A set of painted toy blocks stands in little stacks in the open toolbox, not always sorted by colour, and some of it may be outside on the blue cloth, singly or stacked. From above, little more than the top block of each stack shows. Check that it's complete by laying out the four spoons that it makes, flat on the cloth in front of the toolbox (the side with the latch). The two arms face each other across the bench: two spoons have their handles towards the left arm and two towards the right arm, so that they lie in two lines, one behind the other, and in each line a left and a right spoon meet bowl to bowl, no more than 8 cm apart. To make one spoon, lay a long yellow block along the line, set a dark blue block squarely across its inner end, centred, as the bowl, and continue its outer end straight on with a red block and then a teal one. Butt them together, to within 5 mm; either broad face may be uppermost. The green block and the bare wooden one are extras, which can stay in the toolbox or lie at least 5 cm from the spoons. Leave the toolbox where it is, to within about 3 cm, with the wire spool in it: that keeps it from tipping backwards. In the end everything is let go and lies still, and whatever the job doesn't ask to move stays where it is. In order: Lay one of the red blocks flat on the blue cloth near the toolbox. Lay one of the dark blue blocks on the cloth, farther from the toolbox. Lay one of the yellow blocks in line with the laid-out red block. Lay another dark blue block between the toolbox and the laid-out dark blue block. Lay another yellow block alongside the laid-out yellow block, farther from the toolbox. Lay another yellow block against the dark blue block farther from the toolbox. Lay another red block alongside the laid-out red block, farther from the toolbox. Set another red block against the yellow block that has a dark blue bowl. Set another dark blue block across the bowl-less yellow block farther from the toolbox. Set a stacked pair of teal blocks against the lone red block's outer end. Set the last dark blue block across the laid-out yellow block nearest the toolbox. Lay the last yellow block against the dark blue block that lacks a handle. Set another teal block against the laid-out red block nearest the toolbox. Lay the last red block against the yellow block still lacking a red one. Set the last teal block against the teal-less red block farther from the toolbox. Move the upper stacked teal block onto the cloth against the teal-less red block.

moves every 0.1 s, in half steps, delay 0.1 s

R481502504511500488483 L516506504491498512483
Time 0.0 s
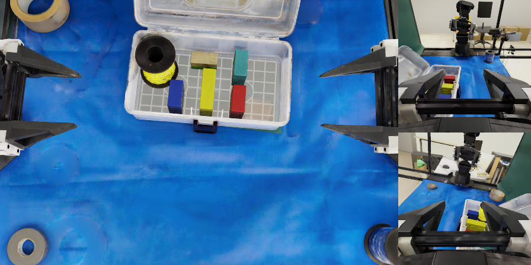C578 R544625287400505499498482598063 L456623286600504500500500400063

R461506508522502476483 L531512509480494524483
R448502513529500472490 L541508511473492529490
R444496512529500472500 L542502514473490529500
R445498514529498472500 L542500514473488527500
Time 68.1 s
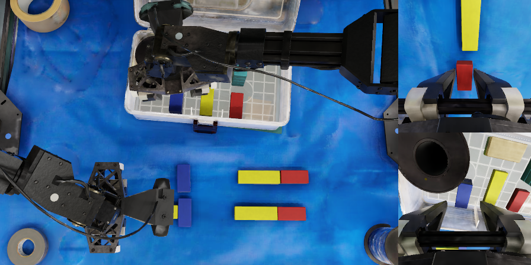C578 R489680308501600500600499510056 L460688251499600501499501400026

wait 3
R502520500 L498510498500498498490
R504544501500498500500 L498520498
R504552501 L508522492
R504550501 L518518486498498498490
R504530501 L524510485
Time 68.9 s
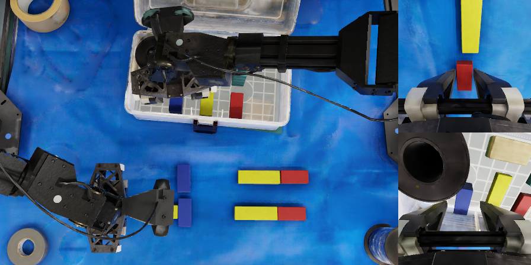C578 R489686308500600500600500510056 L460691251499600502499502400026

R504514501 L531502482
R502506500 L528498484
R504504501 L526496485
R502504500 L519496488
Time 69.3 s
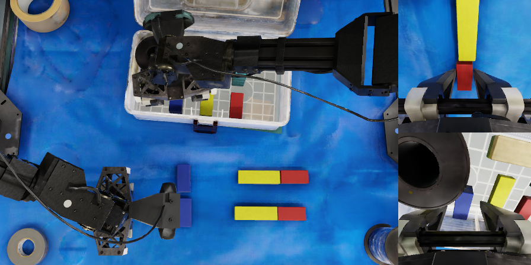C578 R489689308500600500600500510056 L463693249500600501499501400026

R504504501 L514494491
R502504500500498500460 L512494492498498498515
R502504502500498500460 L512496491498498498515
R500502500500500500472 L512496492498498498511
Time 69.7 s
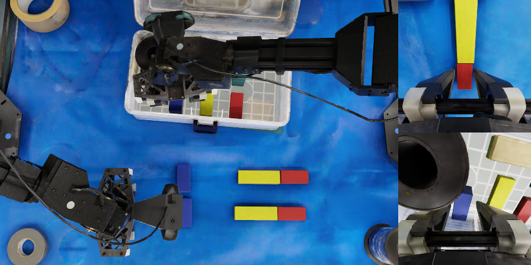C578 R489689308501600500599499510035 L464693249500600501499501400033

R500500500500500500488 L512496492
R500500500500500500488 L512464492497498495500
R500500500500500500488 L512434491497498493500
L512420491495498493500
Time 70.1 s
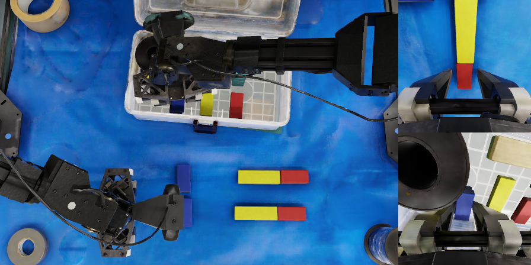C578 R489689308501600500599499511027 L464691249499600502499502400039

L512440492497500493500
L510466494
R498470500 L510482494
R498442500500500502490 L510484492497500495500
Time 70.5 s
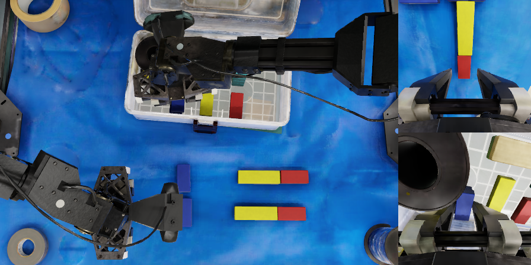C578 R490689308501600500599499511027 L464685249500600502500502400039

R494414501 L510484492497500495500
R487420503502500509490 L508488494
R485410503502500511490 L505492497
R487402501502500511490 L500496498
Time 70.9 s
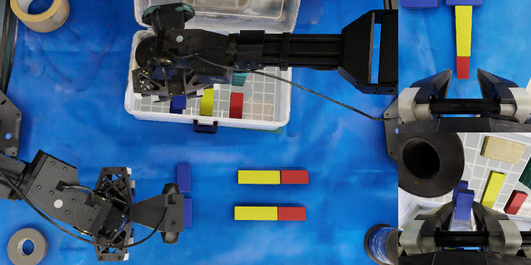C578 R491682308503600500599497511027 L465683248501600501499501400039

R488386499502500511490
R490404500502500509490
R507430489500500508490
R519452480500500508490
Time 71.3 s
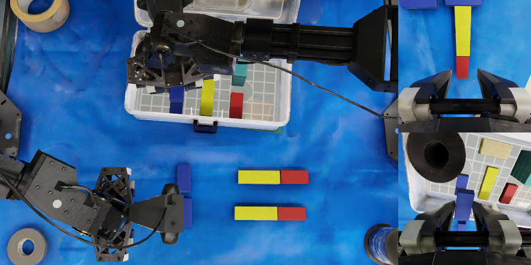C578 R490671308502600500599498511027 L465683248502600500499501400039

R539464462501500506490
R553476448
R537480453
R537484447501496506490 L487492513500488500512
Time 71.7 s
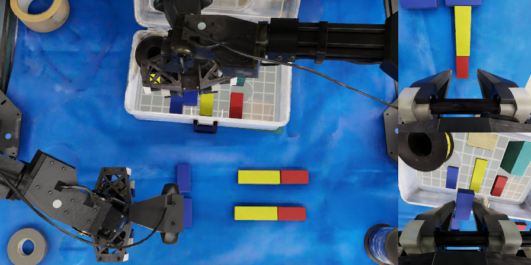C578 R497668304501600500600499510027 L465683248502600500499500400039

R546488443 L473484529502476502512
R538486451 L471488530501478504507
R536490442 L464488549503478505500
R541498437 L460486567501472504500
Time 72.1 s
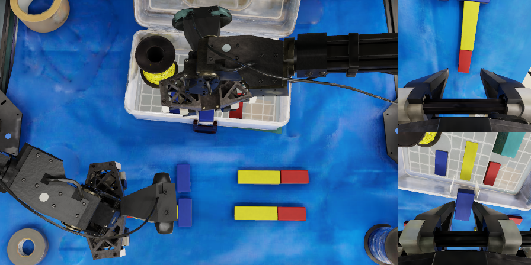C578 R504667296499600501599500510027 L463679250503600500510500400051

R533498446 L466488560501476504500
R527498443 L473490566503478505500
R527500443 L475490574503478505500
R528500441 L478490581503476505500
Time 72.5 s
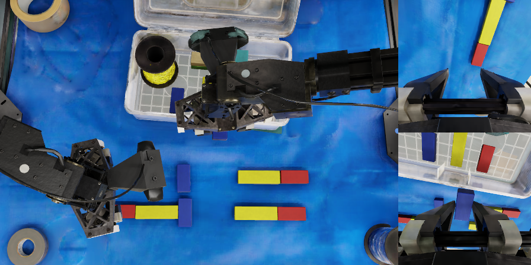C578 R510669288499600501599501510027 L459674259503600500523499403051

R523504435 L493488585501474504500
R519506435500498502490 L506484581502476502500
R517508432 L514482581502476502500
R508514428 L529486578502476502500
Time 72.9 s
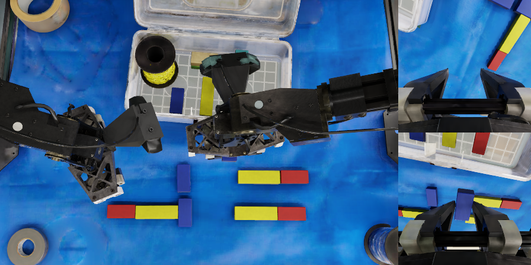C578 R514671278499600501599501510027 L459670273503600501538500407051

R498516426498498500490 L542492577501474504500
R497520432 L539502570501476506500
R490522436 L544506567501476506500
R485518439 L553504563501476504500
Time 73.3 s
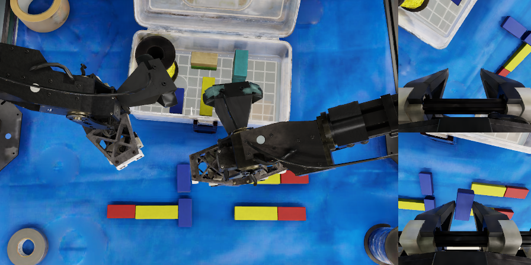C578 R515674268500600501599500510027 L465667285502600501552500414051

R484514443 L552504559501478504500
R483514447 L556502560499476504500
R482514451 L561502559499474504500
R483514455 L557502556499474504500
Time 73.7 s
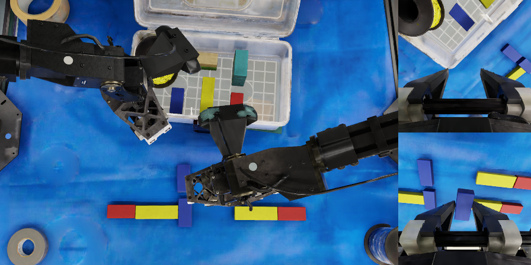C578 R513677260500600501599500510027 L475666294502600501562500422051

R485516460 L562502551500476502500
R484516462 L565502549499474504500
R485514466500500500490 L561504547499476504500
R487514468 L563502547499476504500
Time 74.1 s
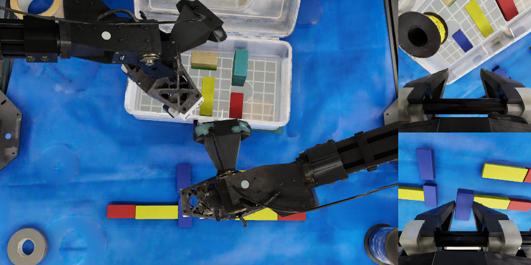C578 R511680255500600501599500510027 L486665302502600501573500432051

R486514470 L567502548502474502500
R488514473 L565502548502476502500
R490514479 L565502548500474502500
R493516484 L567500548500472502500
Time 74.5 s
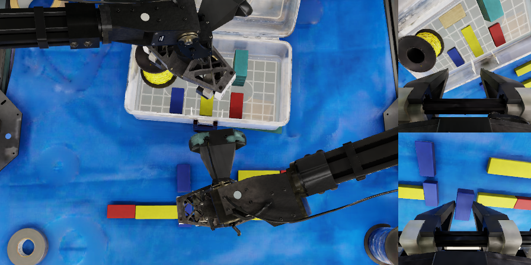C578 R510684252501600501599499510027 L498663309501600501583500444051

R495512487 L553502539500478502500
R497514487 L551500536499478504500
R498518489 L556498535500474502500
R500518490 L555502537499470504500
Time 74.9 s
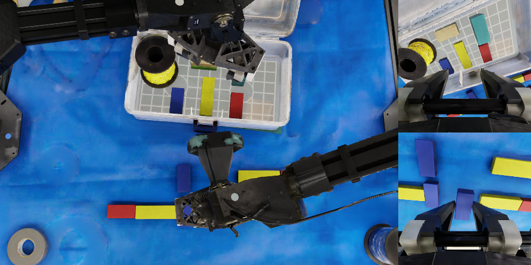C578 R509686252500600501599500510027 L509662314501600501590500456051

R504520491 L549508536499468504500
R507514489 L542514532499468504500
R504508491 L539520529500468502500
R507506489 L531524527500468502500
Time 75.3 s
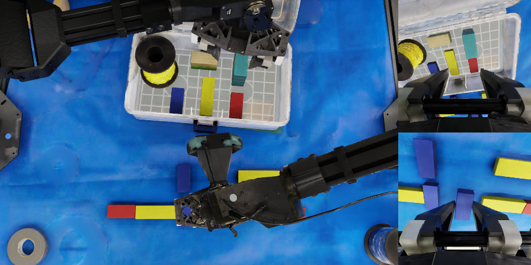C578 R509688252499600500599501510027 L518663319499600501597501474051

R506504491 L523526526500470502500
R506504491 L512518519500480502500
R504504491 L505520515500490502500
R504504493 L499520514
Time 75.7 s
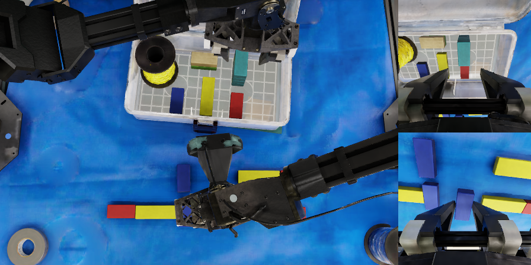C578 R509688251499600500599500510027 L522666321499600500599501488051

R503502495 L497520514
L495522513
L493526513
L493524513
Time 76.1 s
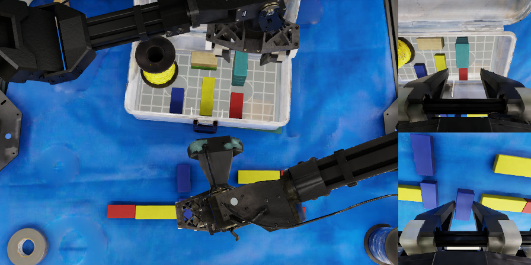C578 R509688251500600501599500510027 L522668321500600500599500489051

L492524510
L490528510
L492524510
L492516510
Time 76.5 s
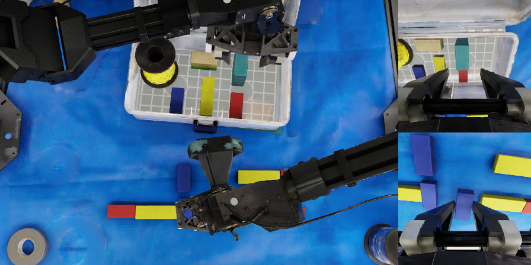C578 R509688251500600501599500510027 L522670321500600500599500489051

L492514510
L492512510
L492512510
L492512510
L492512510
L494508507
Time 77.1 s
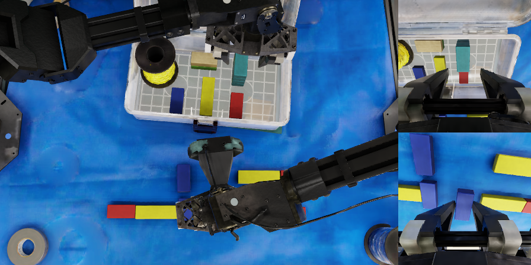C578 R509689251500600501599500510027 L522671321499600500599501489051

L497504503
hold
hold
hold
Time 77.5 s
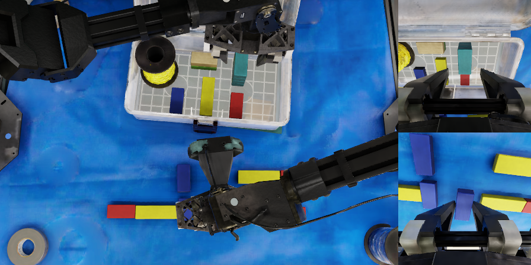C578 R509689251500600501599500510027 L521672322498600500599502490051

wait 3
R500514502500498500490 L498520502
R498528500500496500490 L494544501
R500532500 L494548501
R500526500 L496538501
R502514500 L498520500
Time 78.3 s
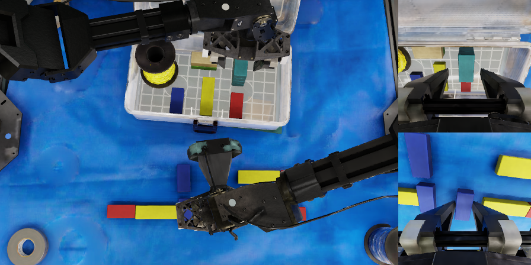C578 R509692250500600501599500511027 L521679322498600500599502490051

R500506500 L498508502
R500504500500498498514
R502504500500498498512
R498500498500498500508 L500496502
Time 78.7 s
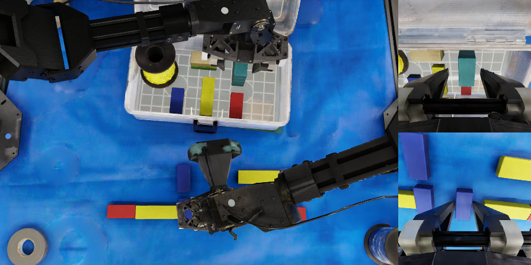C578 R510694251501600501599499511033 L520681322498600500599502490051

L498496502
R492468498499498504500 L500496502502500498463
R490440498499498506500 L500500500502500498463
R485412495496498509500 L502496502500500498476
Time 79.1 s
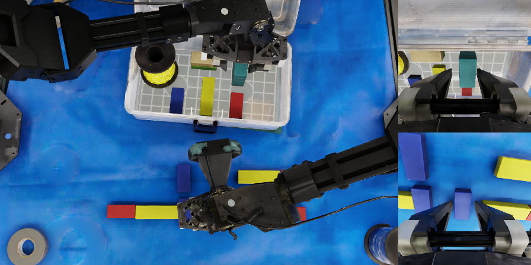C578 R510694251502600501599498511037 L520682322497600500599503490032

R479418493495498511500 L502492500500500498489
R483446494498500510500 L502492498500500498489
R489468495499500506500 L502492500500500498489
R488474497 L502492498
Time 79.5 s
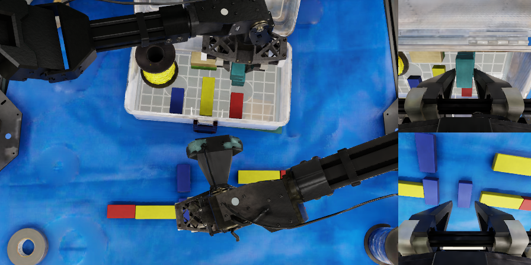C578 R509686250500600500599500512037 L520682322498600500599503490026

R488476497499500506500 L500494500
R489478495499500506500 L502464498
R491478496499500506500 L504434501501500496490
R490480498 L510408502502500492490
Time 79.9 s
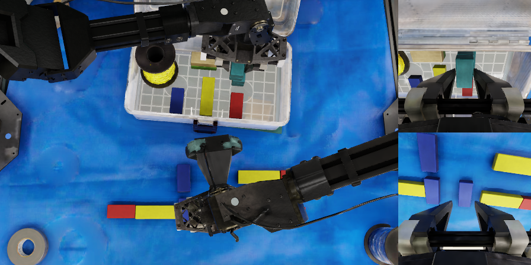C578 R509685250499600500599501512037 L520681322497600500599503490026

R494486499 L512422503502500490490
R496492499 L493446496502512492490
L474464490501522496490
L449472480500530498490
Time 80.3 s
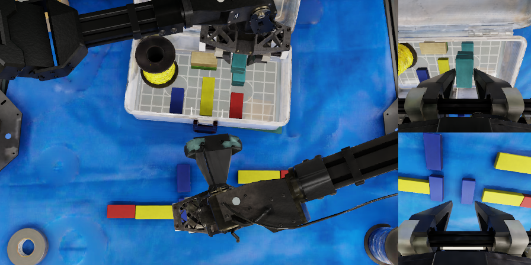C578 R508683250498600500599502512037 L519671322499600501599501486026

L432478472500532498490
L450486476500522498490
L450488474500518498490
L440494468500522500490
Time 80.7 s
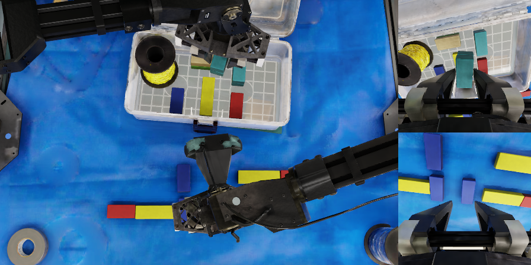C578 R508682250497600500599502512037 L509668319500600501596500471026

L439492464500524500490
L435492461500524500490
L429494459500524500490
L435498461500524500490
